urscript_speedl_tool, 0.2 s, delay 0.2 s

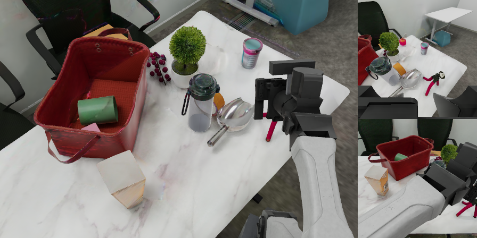R 238 682 533, -7 53 85, 100 0 8, 74. Camera 912, 0 81 59, 100 0 0

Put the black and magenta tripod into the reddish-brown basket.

speedl(in_tool([-0.007, 0.094, 0.017, -0.23, 0.06, 0.17]), a=5)
rq_move(0)
